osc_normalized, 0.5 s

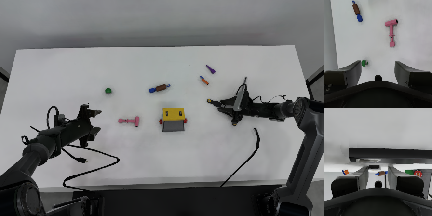R 410 -210 14, 33 81 -48, -92 38 1, 32. L 296 286 170, 55 -32 -78, -79 11 -60, 58. Camera 20 38 954, 38 2 -93, -1 -100 -2

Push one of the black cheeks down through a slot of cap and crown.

[0.002, -0.002, 0.003, 0.000, 0.008, 0.014, 1.00, 0.000, 0.000, 0.000, 0.000, 0.000, 0.000, -0.18]
